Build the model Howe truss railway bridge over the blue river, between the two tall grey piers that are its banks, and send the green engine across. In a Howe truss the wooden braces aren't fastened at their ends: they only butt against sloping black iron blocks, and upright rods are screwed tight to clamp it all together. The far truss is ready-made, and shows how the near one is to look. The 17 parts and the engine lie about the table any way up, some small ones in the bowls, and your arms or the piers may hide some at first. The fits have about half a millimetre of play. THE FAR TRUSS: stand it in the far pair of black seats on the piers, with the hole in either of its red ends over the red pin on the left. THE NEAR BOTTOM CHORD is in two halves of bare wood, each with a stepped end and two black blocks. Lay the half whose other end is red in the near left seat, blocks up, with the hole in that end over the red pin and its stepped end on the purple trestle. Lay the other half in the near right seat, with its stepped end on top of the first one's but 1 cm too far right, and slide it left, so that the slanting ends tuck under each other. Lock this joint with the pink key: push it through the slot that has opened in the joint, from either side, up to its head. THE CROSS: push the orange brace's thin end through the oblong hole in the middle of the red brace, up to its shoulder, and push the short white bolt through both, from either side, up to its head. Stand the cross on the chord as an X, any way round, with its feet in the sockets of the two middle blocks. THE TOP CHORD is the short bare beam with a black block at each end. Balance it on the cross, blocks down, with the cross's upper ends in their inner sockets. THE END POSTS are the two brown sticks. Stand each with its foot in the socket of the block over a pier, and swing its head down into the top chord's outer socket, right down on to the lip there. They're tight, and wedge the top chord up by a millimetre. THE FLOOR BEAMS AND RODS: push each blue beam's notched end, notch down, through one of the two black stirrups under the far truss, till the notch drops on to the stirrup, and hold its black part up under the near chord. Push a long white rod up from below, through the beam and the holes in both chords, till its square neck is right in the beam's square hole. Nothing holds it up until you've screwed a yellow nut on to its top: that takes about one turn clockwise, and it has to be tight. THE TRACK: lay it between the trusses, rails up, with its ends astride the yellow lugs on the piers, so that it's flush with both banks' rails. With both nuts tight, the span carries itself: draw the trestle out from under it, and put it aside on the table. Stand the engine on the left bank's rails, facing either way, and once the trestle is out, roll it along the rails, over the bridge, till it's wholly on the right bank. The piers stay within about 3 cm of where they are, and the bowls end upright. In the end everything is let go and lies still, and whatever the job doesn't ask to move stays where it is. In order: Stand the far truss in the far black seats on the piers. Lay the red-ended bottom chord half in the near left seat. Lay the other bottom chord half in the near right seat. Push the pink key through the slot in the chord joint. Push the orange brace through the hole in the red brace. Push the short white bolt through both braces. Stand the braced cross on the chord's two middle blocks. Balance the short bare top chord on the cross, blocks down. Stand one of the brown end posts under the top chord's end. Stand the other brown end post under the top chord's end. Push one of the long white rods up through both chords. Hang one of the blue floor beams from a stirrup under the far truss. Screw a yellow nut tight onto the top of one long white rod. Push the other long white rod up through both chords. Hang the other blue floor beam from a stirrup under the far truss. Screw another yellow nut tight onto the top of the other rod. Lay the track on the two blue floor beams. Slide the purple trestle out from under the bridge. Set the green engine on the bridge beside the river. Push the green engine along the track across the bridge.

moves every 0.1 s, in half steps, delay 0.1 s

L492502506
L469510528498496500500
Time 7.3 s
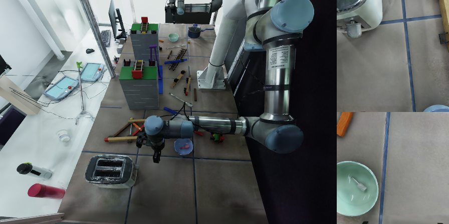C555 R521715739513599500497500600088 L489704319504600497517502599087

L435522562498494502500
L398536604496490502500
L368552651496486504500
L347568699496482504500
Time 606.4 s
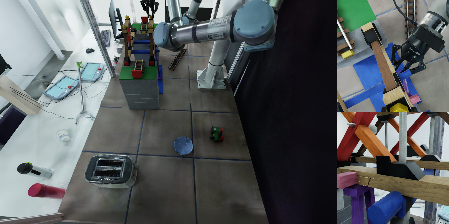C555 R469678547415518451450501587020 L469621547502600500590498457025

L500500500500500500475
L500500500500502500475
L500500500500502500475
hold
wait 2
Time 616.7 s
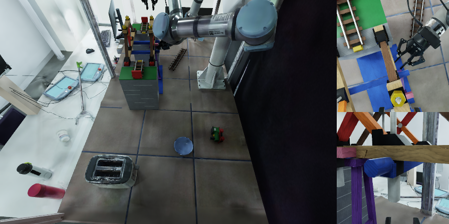C555 R480687559415517451450501587032 L469608547502600500596498472042

R633456661
R629434661
R617418652
R606410640
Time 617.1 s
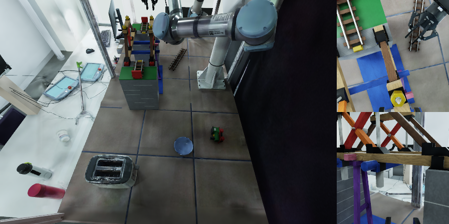C555 R497681580415517451450501587032 L469608547502600500596498472042

R582420616
R556442579
R533464546
R517480523
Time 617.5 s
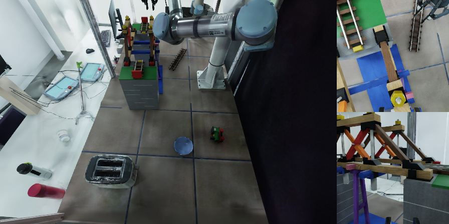C555 R506672593415517451450501587032 L469608547502600500596498472042

R509490510
R504496504
hold
hold
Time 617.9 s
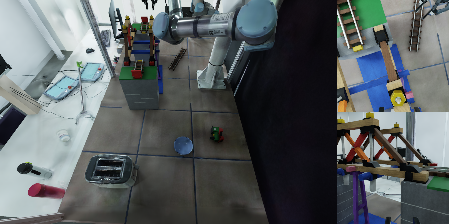C555 R507670594415517451450501587032 L469608547502600500596498472042

hold
R494500506
R479502527506500500500
R459502560510502499500
R436504604518504499500
R416508653524508495500
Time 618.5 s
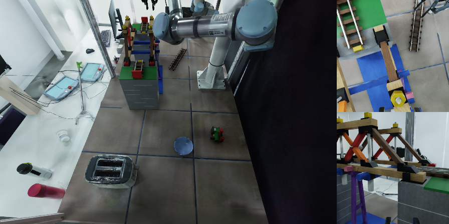C555 R506670597415518451450499587032 L469608547502600500596498472042

R407510703528512490500
R408510755529518484500
R432508712523516485500
R445508745521522479500
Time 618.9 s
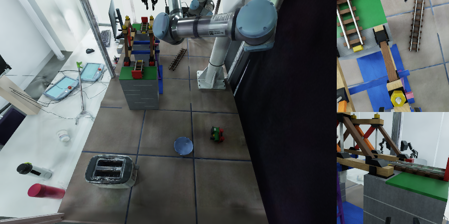C555 R495671618413526457454491588032 L469608547502600500596498472042

R467506774517530473500
R480506725513526477500
R502504756509534473500
R527504773504540470500
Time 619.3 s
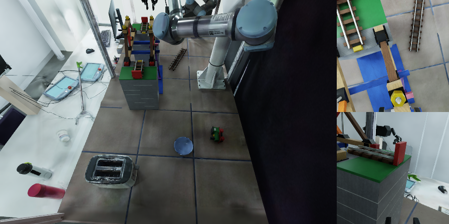C555 R489672651413538470463488592032 L469608547502600500596498472042

R530504719503532476500
R551504730496536472500
R570506722492538472500
R584506714488540473500
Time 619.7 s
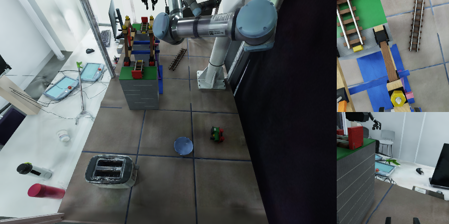C555 R493672676413546481474490596032 L469608547502600500596498472042

R587508690487538475500
R574506644489530481500
R551506593491520486500
R531504554494512492500
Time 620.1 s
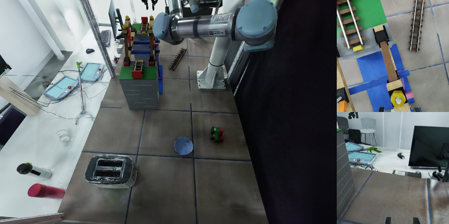C555 R503673701417555492489497599032 L469608547502600500596498472042

R516504529496508496500
R507502516
R502502508
R502502506
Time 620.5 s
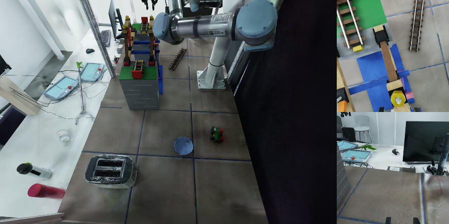C555 R505673704418556494492498600032 L469608547502600500596498472042

R500502504
hold
L513526515498502500500
L547588552494504498500
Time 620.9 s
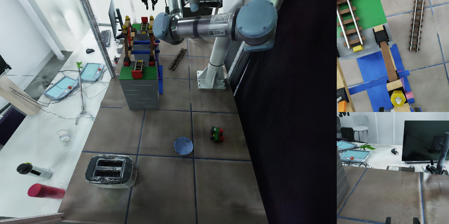C555 R505673704418557494492499600032 L469608547502600500596498472042

L597666597492508500500
L650730636492510500500
L633696617494508500500
L653698620496508502500
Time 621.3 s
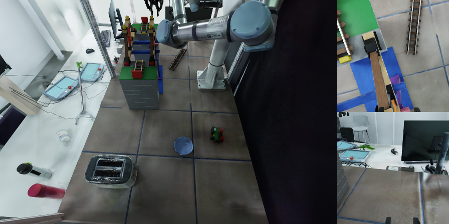C555 R505673704418557495493499600032 L481628559502600497595497469042

L636660599498506502500
L602614571
L567574544
L537540524
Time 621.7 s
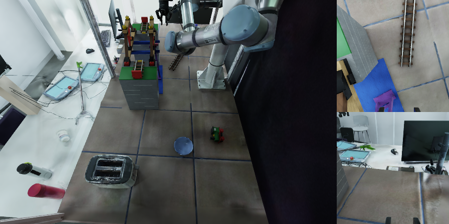C555 R505673704418556494492499600032 L495645569501600496594497467042

L517520511
L508508506
L502504502
hold
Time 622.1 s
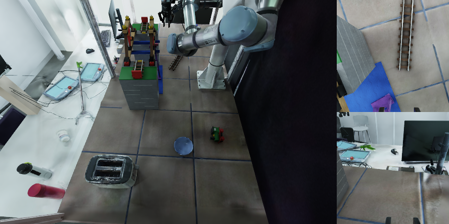C555 R505673704418556494492499600032 L498648571501600496594498466042

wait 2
L500516508
L504564528
L513634555500504500500
L529718583
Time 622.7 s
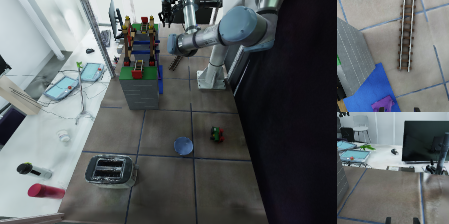C555 R505673704418556494492499600032 L498653573501600496594498466042

L528692573
L551746581502506502500
L543688560
L570738566504506502500
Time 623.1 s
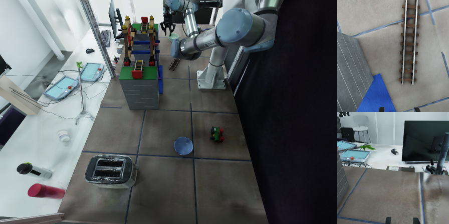C555 R505673704418556494492499600032 L502675582500600496593498464042

L596774565504506502500
L583728550
L601742545504504500500
L604724532
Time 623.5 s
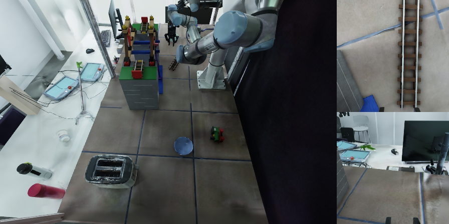C555 R505673704418556494492499600032 L512707590500600498592500462042

L591690523504502500500
L569636512
L542584506
L524546501
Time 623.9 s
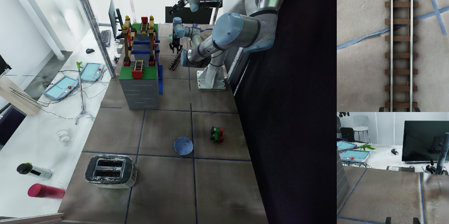C555 R505673704418556494492499600032 L521726593500600500592500461042

L510522499
L504512500
L502506498
hold
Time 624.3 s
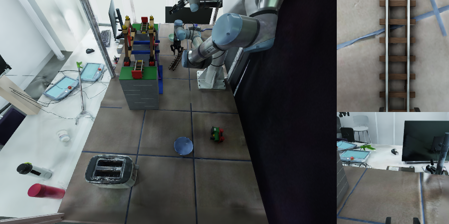C555 R505673704418556494492499600032 L524731593500600500592500461042

hold
hold
hold
hold
L500510504500500500534
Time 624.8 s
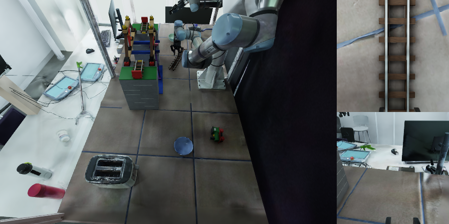C555 R505673704418556494492499600032 L524731593500600500592500461042

L502522506500500500534
L503532510500500500534
L505532512500500500534
L505532516500500500518
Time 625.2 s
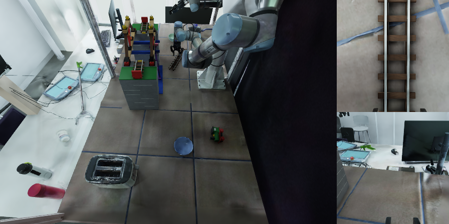C555 R505673704418556494492499600032 L524734593500600499592500461065

L505536516
L505538518
L507540518
L507542518
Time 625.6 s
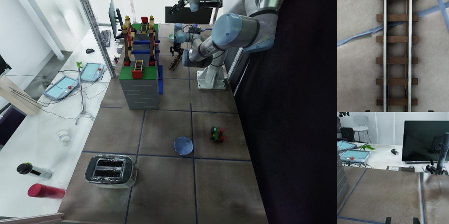C555 R505673704418556494492499600032 L524739594500600499592500461076

L505534516
L505534514
L503536512
L503538510
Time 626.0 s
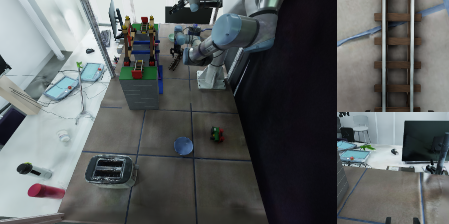C555 R505673704418556494492499600032 L525744595500600499592500461076

L503534510
L502536508
L502536508
L502528506
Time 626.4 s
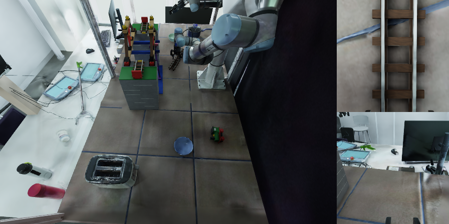C555 R505673704418556494492499600032 L525749595500600499592500461076

L502524506
L500522506
L500514506
L500508506
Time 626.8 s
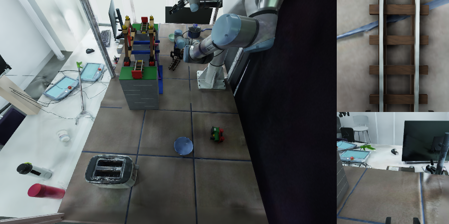C555 R505673704418556494492499600032 L525753595500600499592500461076

L500502506
L500500506
L500498506
L500496506
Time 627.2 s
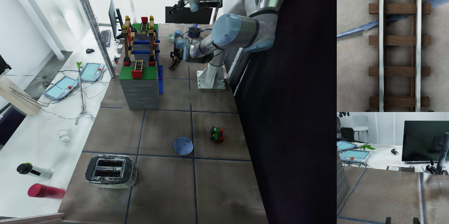C555 R505673704418556494492499600032 L525754596500600499592500461076

L500496506502502500460
L500496504502502500460
L502498502500502500460
hold
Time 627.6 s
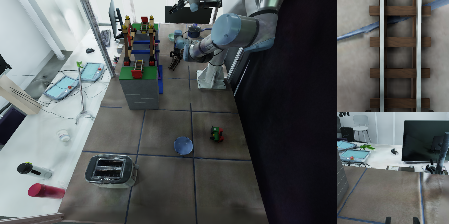C555 R505673704418556494492499600032 L525753596500600500592500461060

L502498500500500500460
L500500498500500500460
L500500500500500500460
L500502498500500500460
